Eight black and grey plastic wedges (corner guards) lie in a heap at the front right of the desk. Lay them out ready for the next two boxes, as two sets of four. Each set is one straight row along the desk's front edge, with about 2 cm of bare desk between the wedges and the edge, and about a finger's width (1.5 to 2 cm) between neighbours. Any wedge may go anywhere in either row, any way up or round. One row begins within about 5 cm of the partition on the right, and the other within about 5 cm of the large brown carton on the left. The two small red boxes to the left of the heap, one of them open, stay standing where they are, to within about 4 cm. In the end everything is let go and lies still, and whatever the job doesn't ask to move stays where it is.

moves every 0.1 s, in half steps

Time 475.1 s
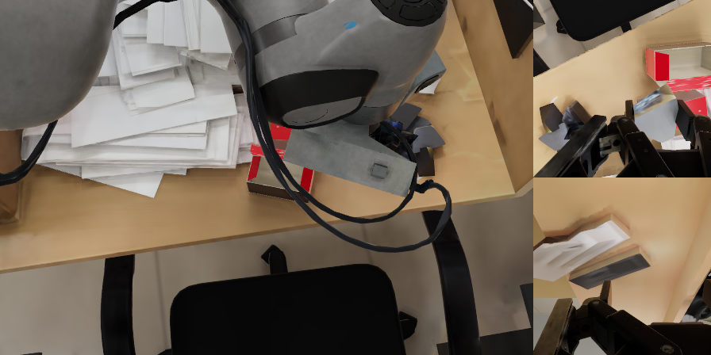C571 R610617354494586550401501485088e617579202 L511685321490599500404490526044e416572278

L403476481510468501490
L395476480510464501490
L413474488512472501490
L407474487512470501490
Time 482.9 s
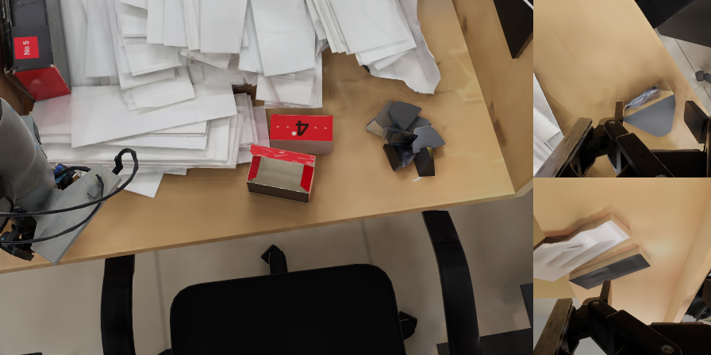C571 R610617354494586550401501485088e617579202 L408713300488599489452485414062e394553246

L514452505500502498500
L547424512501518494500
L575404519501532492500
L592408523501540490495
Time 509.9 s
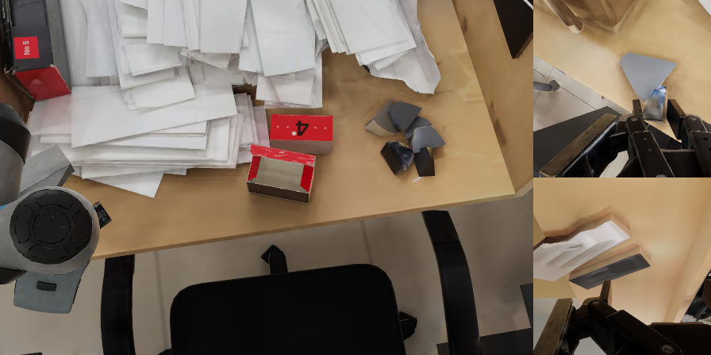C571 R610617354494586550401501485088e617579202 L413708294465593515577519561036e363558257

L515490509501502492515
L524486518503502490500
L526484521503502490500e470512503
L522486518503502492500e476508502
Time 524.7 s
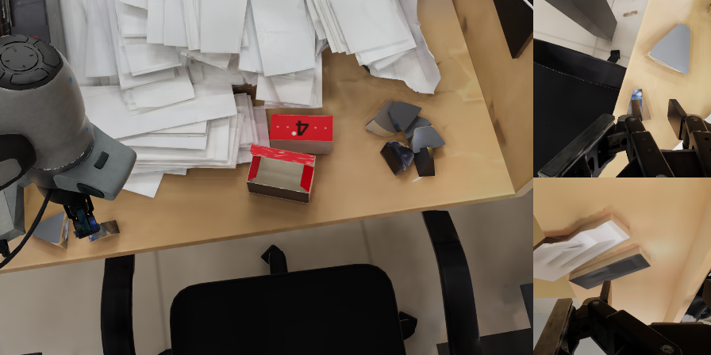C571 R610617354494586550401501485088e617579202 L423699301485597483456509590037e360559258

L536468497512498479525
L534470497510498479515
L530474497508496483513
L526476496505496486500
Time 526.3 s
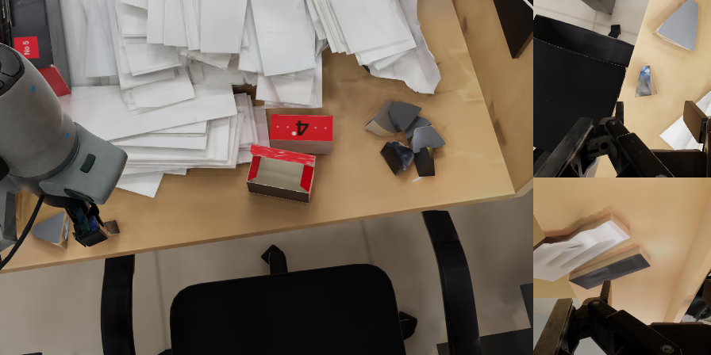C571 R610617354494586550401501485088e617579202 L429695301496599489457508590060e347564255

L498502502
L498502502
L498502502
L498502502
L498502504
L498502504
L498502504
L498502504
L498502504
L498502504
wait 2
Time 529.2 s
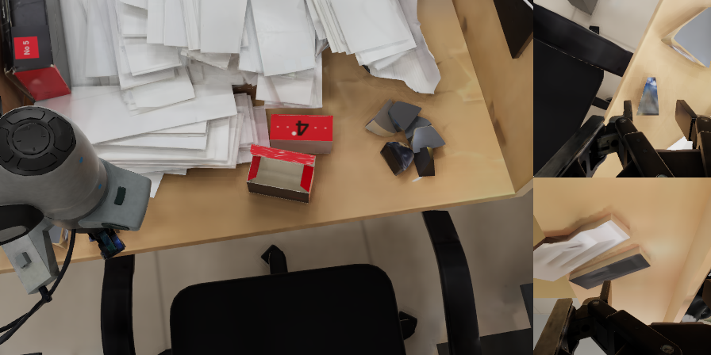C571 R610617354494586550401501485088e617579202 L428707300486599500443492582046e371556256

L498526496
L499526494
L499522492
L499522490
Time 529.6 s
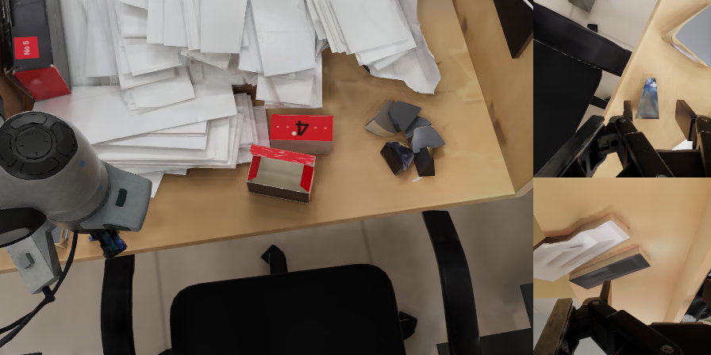C571 R610617354494586550401501485088e617579202 L428709300486599501443491582046e375555257

L499522490
L499518488
L499516488e519500508
L497512486
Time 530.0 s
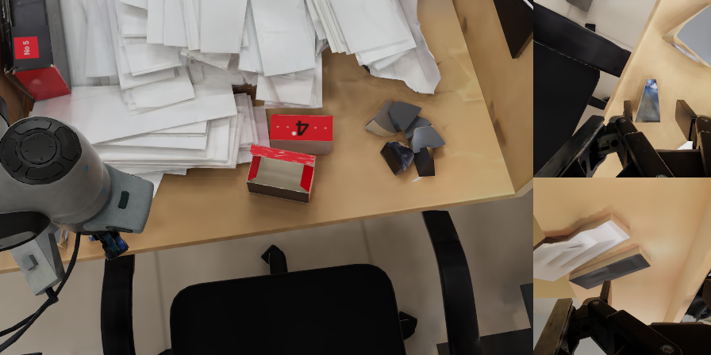C571 R610617354494586550401501485088e617579202 L427711301486599502443490582046e380555257

L499510486
L501508488
L501506488
L501506488
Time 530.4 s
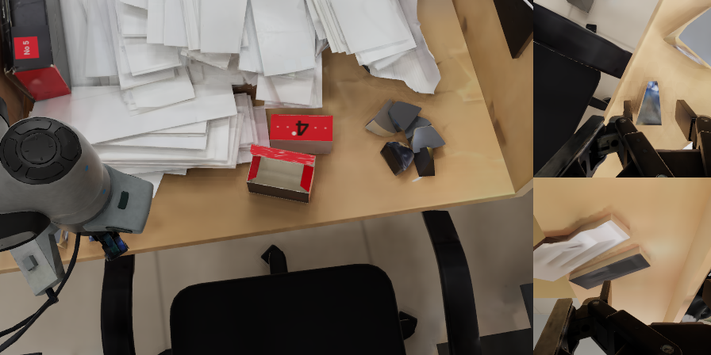C571 R610617354494586550401501485088e617579202 L427711300486599501443491582046e380555257

L501504488
L501504490
L503502492
L502500496
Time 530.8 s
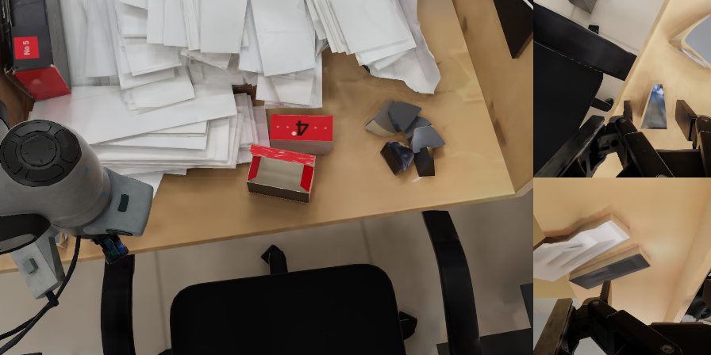C571 R610617354494586550401501485088e617579202 L427712299486599501443492581046e380555258

hold
hold
hold
L500500500500500500460
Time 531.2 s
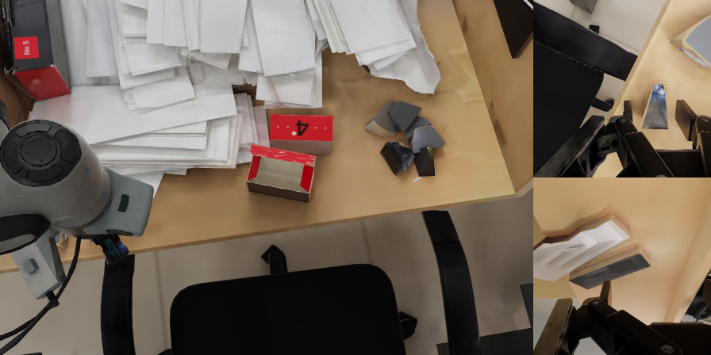C571 R610617354494586550401501485088e617579202 L427712299486599500442492581046e380555258

L500500500500500500460
L500500500500500500460
L500500500500500500471
L500500500500500500481
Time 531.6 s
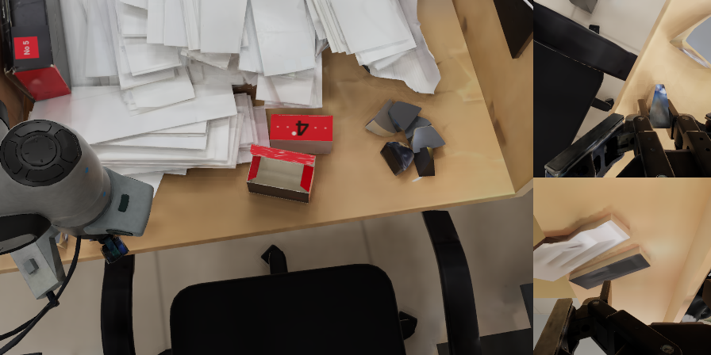C571 R610617354494586550401501485088e617579202 L427712299486599500442492581020e380555258

L500500500500500500481
L500500500500500500481
hold
L500494500
L500488500
L498478502500496500490
L494470503498490500490
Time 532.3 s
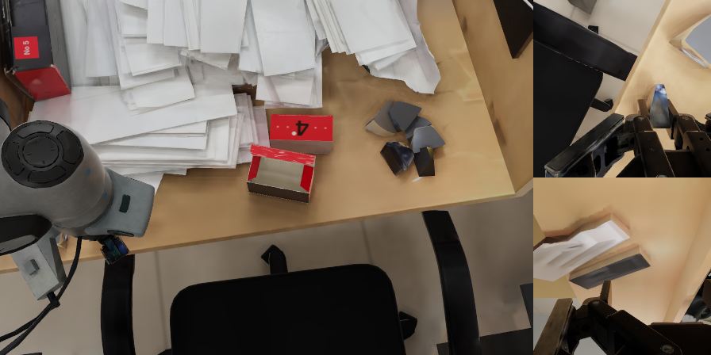C571 R610617354494586550401501485088e617579202 L427711299485599501442491581020e379555257

L493472505498474498490
L495474508498462496490
L497478510500454496490
L497480510500450498490
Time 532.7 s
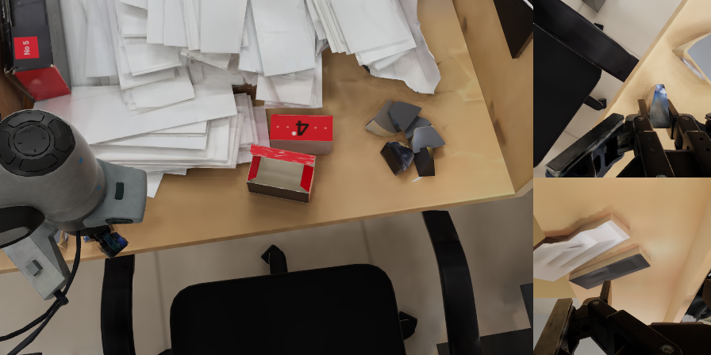C571 R610617354494586550401501485088e617579202 L426709299486599498428491569020e375555257

L499482510500448500490
L497484512500446500490
L497484512500446500490e470506503
L493486513500446502490e472506503
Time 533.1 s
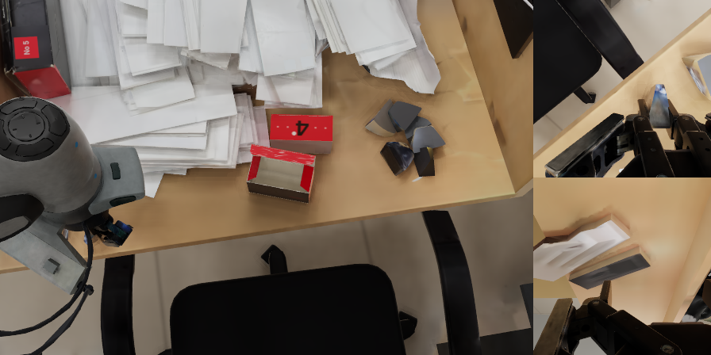C571 R610617354494586550401501485088e617579202 L426709299487599495412491547020e374555256

L493486513500446500490
L493486511498446500490
L493488511498446498490
L491488511498446500490
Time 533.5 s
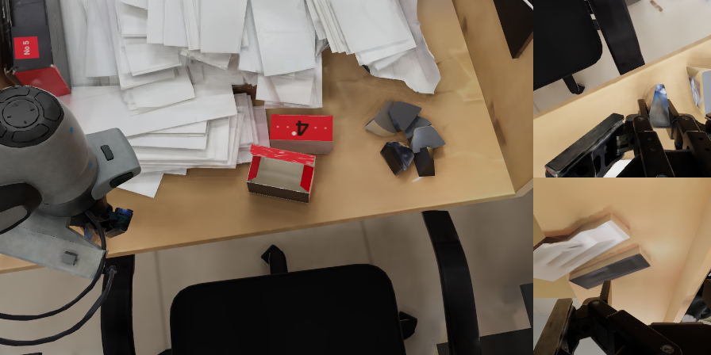C571 R610617354494586550401501485088e617579202 L425708299488599491403490522020e373555256

L491488513498446500490
L491488513498446500490
L491488513498446500490
L491490513500446500490
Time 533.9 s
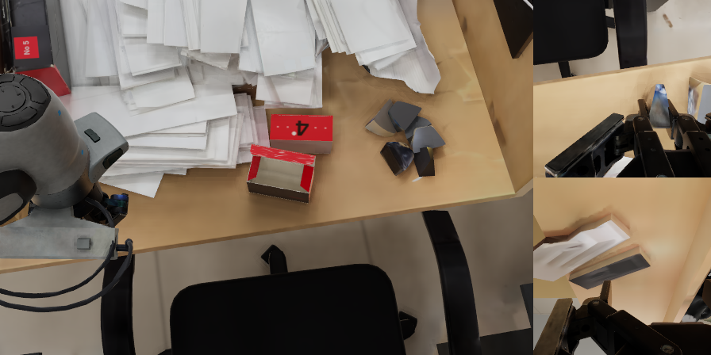C571 R610617354494586550401501485088e617579202 L424708300491599488400491498020e373555256

L491490513500446500490
L493492513500446500490
L495492512500446500490
L497494512500446500490
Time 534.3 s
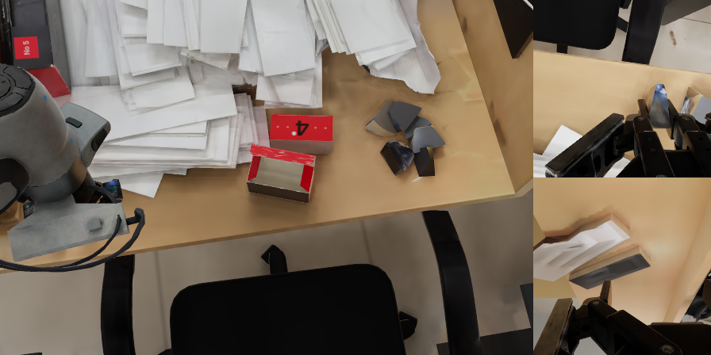C571 R610617354494586550401501485088e617579202 L423708300495599485406490468020e372555256

L497500512502462500490
L495506514502476500490
L491512511502488502490e515500507
L489516509502494502490e525500510
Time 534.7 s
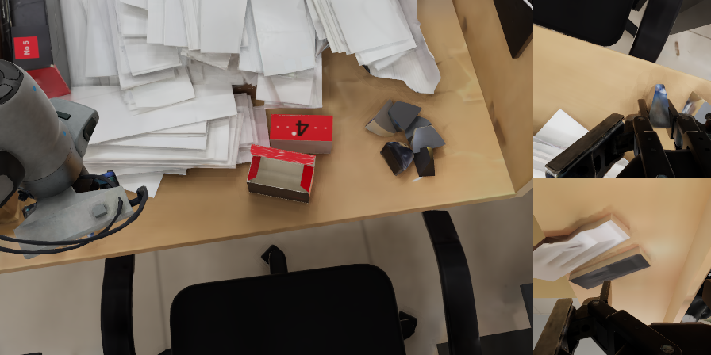C571 R610617354494586550401501485088e617579202 L423709301498599484411491456020e372555256

L491520507
L495516506
L493514505504502504490
L491510505504504504490
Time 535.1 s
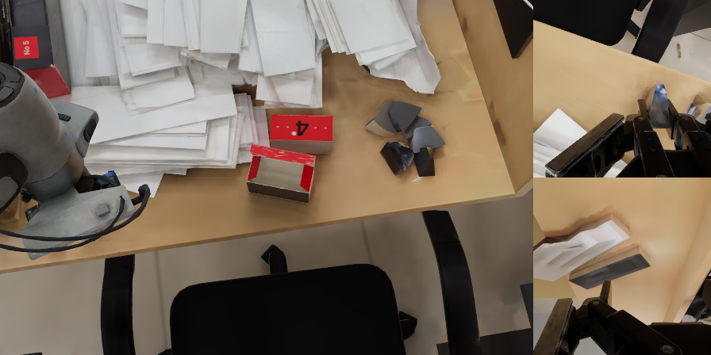C571 R610617354494586550401501485088e617579202 L423710302499599484412491453020e375555257

L491506505502504504490
L490504503
L492504503
L491502505
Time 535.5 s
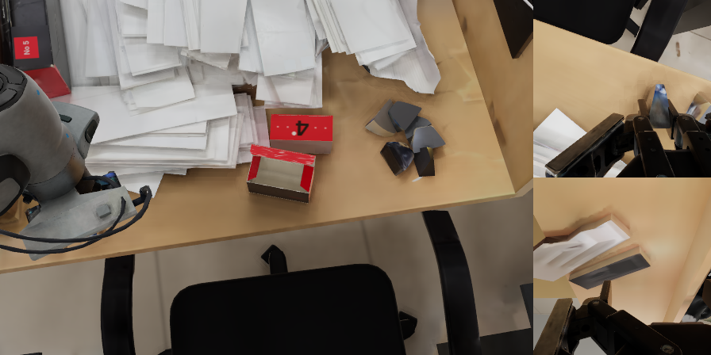C571 R610617354494586550401501485088e617579202 L423711302498599485412491454020e376555257

L494502503
L496502504
hold
hold
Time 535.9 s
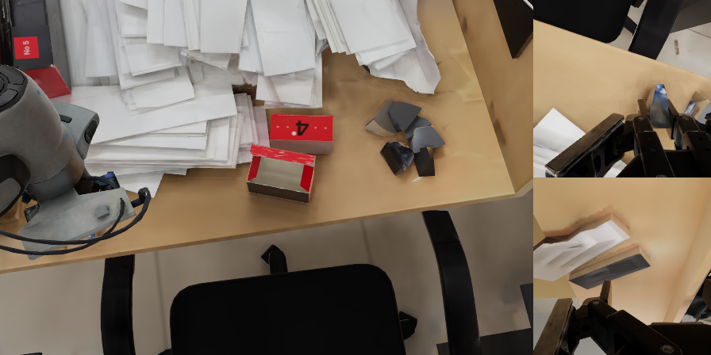C571 R610617354494586550401501485088e617579202 L422711302497599485411490455020e378555257

hold
hold
hold
hold
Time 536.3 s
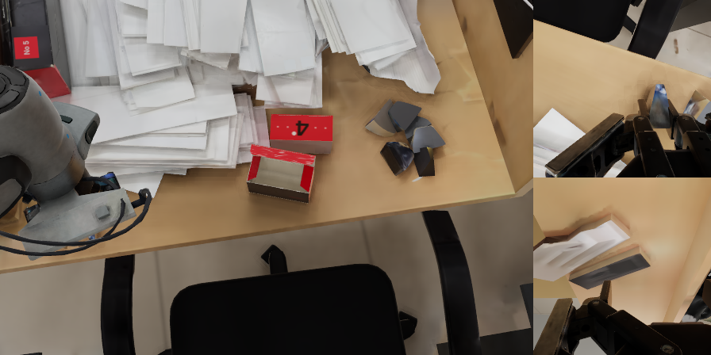C571 R610617354494586550401501485088e617579202 L422711302496599485411490455020e378555257

L502498502500500500524
L502498502500500500524
L502498500500500500524
L500498498500500500515
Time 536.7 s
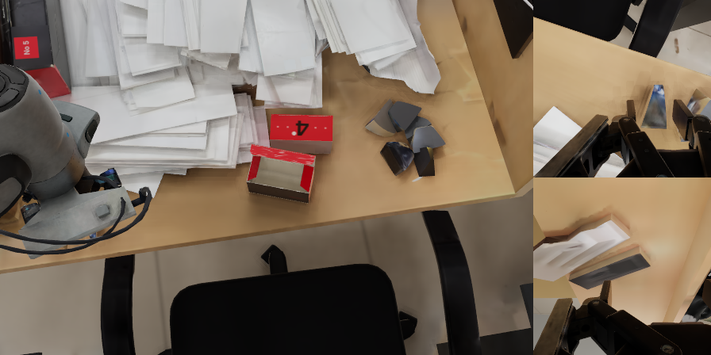C571 R610617354494586550401501485088e617579202 L422711302496599485411490455043e378555257

hold
hold
hold
hold
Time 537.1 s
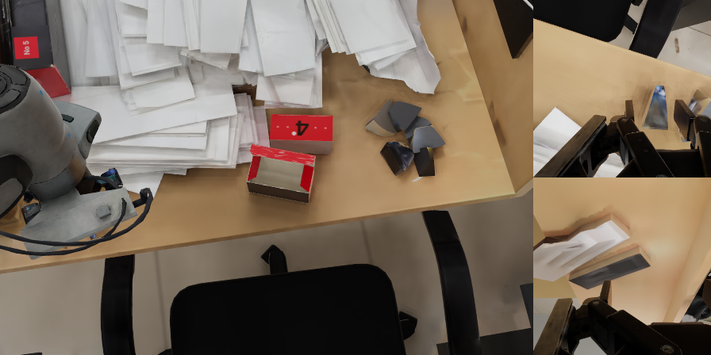C571 R610617354494586550401501485088e617579202 L422711302496599486411490455044e378555257

hold
hold
hold
L498500496
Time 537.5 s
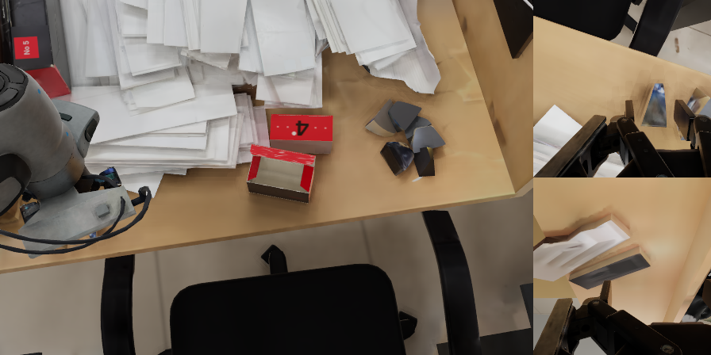C571 R610617354494586550401501485088e617579202 L422711303496599486411490455044e378555257

L500500496
hold
hold
hold
hold
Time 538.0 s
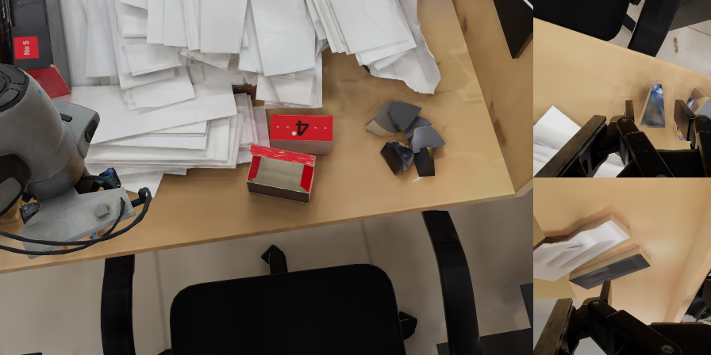C571 R610617354494586550401501485088e617579202 L422711302496599486411490455044e378555257

hold
hold
hold
hold
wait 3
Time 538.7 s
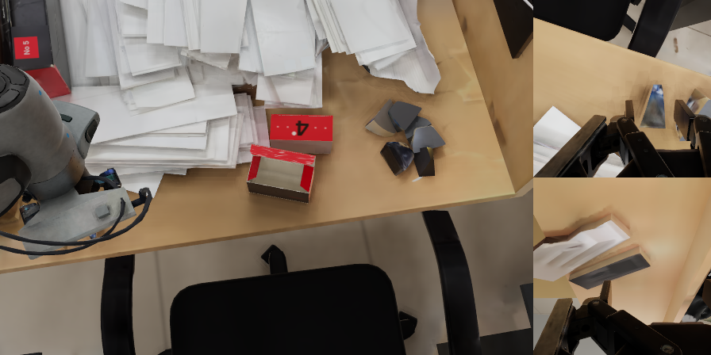C571 R610617354494586550401501485088e617579202 L422711302496599486411490455044e378555257

hold
hold
hold
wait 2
L498494502
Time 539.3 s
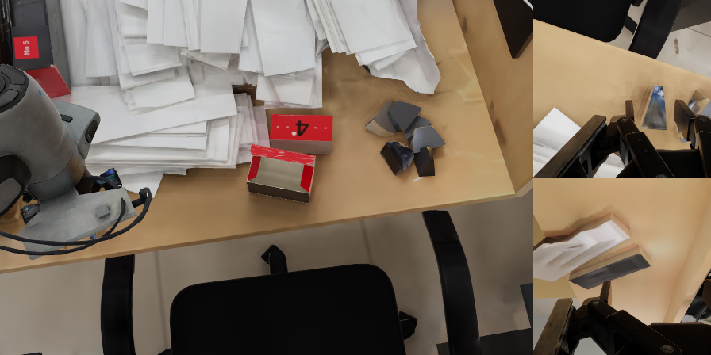C571 R610617354494586550401501485088e617579202 L422711302496599485411490455044e377555257

L500488502
L503470506
L507454509
L535434517500510496500
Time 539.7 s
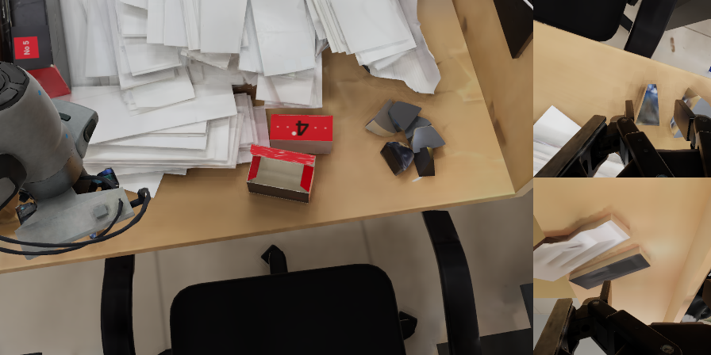C571 R610617354494586550401501485088e617579202 L421708302494599485411488456044e373555255

L562420526503518494500
L586426528503526494500
L596436527504530496500
L596450525504534500500
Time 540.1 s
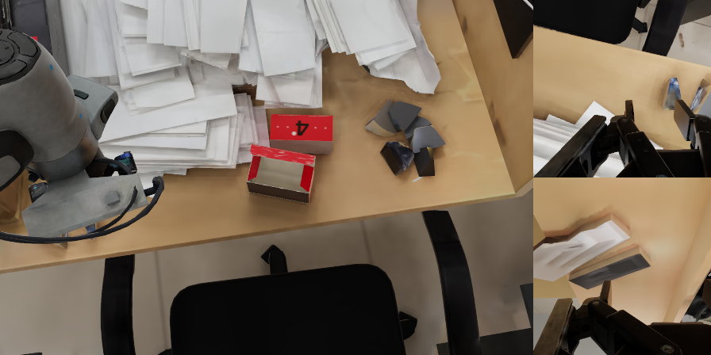C571 R610617354494586550401501485088e617579202 L432698305497599488407493465044e365556255

L575466517502528502500
L577468517500530502507
L579470519500530502507
L586468526502534502506
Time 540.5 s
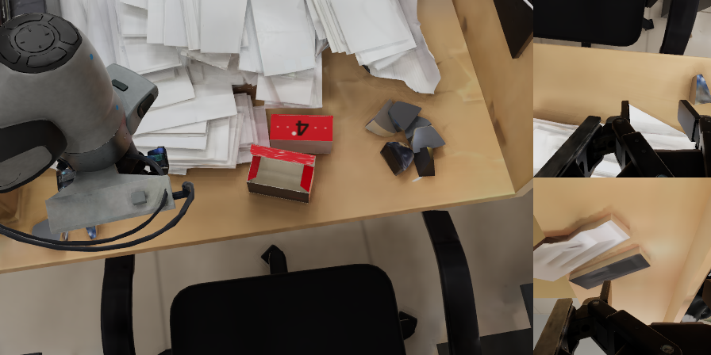C571 R610617354494586550401501485088e617579202 L443692307497599489403495478051e368557257

L568476524504528504500
L572474527503528506500e584488500
L576472529505530507500
L585468532506534505500
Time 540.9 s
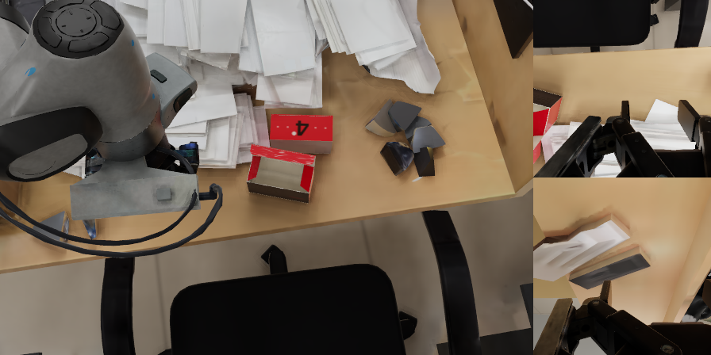C571 R610617354494586550401501485088e617579202 L452689308497599490401495489051e373556259

L572472529506528505500
L576476529505530507505
L578480529505530507505
L564484528507526507505
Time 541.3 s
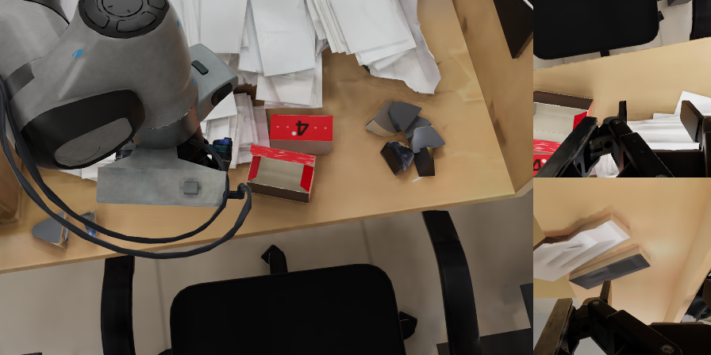C571 R610617354494586550401501485088e617579202 L464686310497599489400497504056e383556260

L565478532511526507500
L556474527513522507500
L544474520510516505500
L558478520506522503500
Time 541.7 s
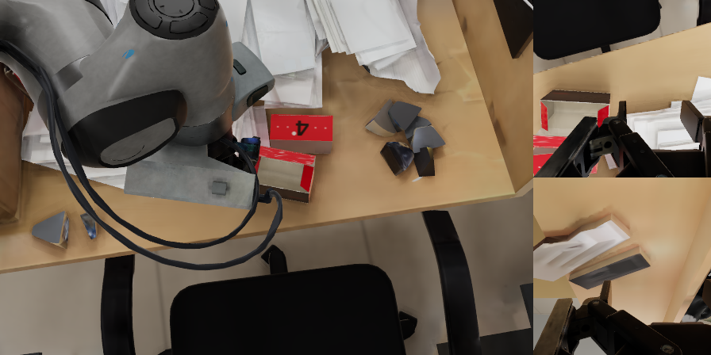C571 R610617354494586550401501485088e617579202 L471685313493600493401494513056e392556260

L572482527506530503500
L596486525504534500500
L587492510498524498500
L594496507494524497500
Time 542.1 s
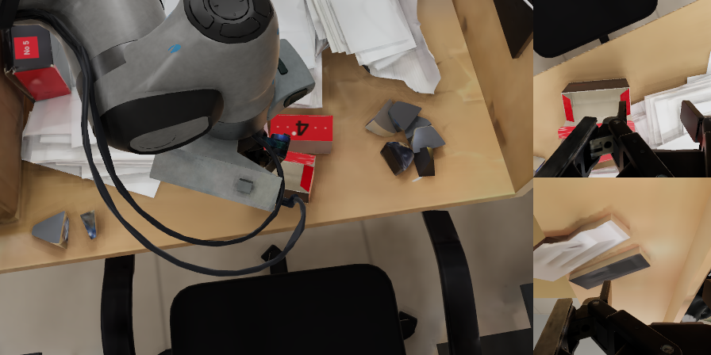C571 R610617354494586550401501485088e617579202 L480684316491600499404491527056e394560268

L595498513496528498500
L607494518498532500500e546550571
L589492512498526500500e543538550
L593492511498528500500
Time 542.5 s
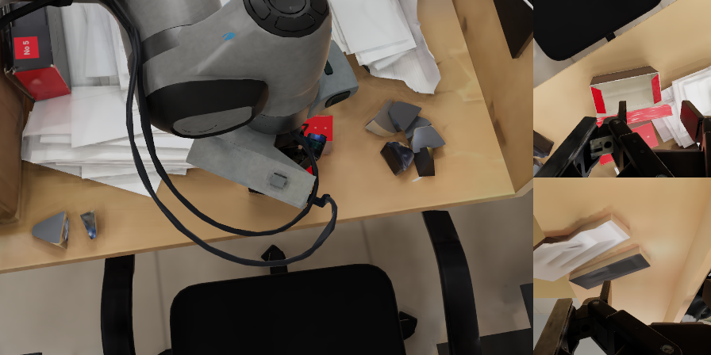C571 R610617354494586550401501485088e617579202 L491685318490600499408491537056e398566279

L597490515500534500500
L607488520502538500500
L587488514500530500500
L593492513498532500500
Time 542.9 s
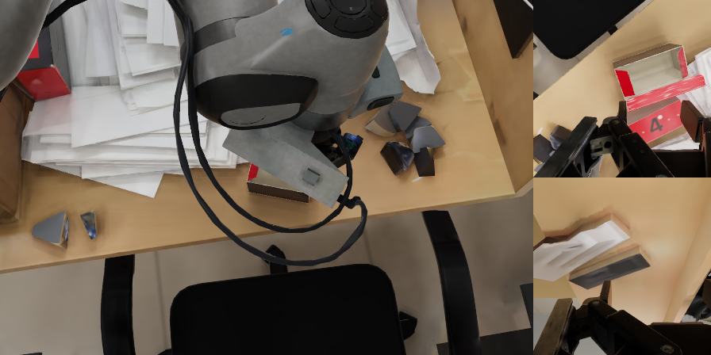C571 R610617354494586550401501485088e617579202 L502686321490599502414490550056e405572284

L597494515498534502500
L607494518498538502500
L589492510498530502500
L594502509498532502500e573552513
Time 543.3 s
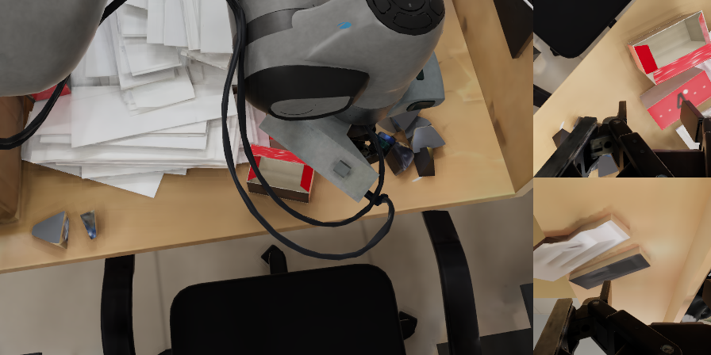C571 R610617354494586550401501485088e617579202 L512687324488599503422489561056e412580289

L595508511498534502500
L605514516500538502500
L588506508500530502500
L588514506498528502500
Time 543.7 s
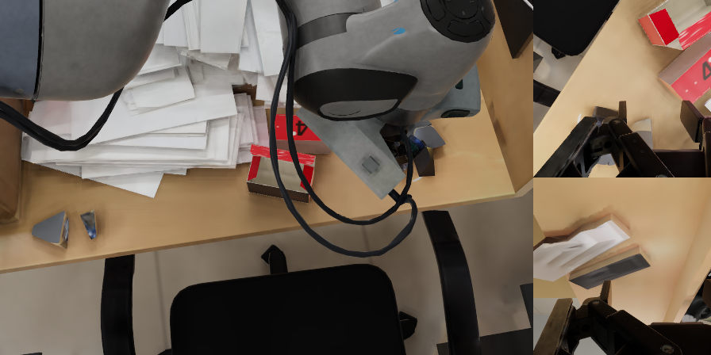C571 R610617354494586550401501485088e617579202 L523691326487599506431487571056e422588291

L582518506498528502500
L579520509498528500500
L570514507498524500500
L564510502498520500500
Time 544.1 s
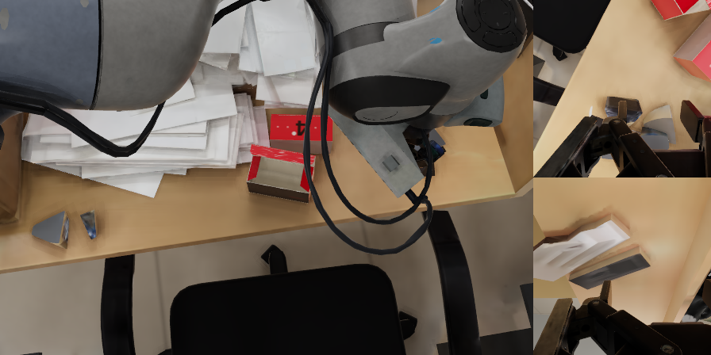C571 R610617354494586550401501485088e617579202 L530696328487599507438487577056e428595291

L556504501500518500500
L552498501500518500500
L548494499500516500500
L545492496500516500500
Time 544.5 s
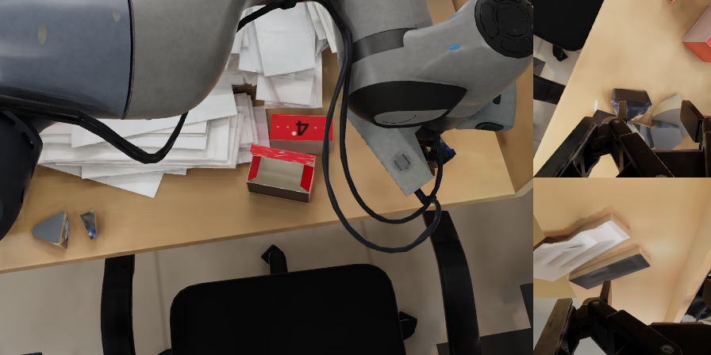C571 R610617354494586550401501485088e617579202 L535699329486599507442486580056e433601291

L539488496500514500500
L537488495500514500500
L537488495500514500500
L537490495500514498500
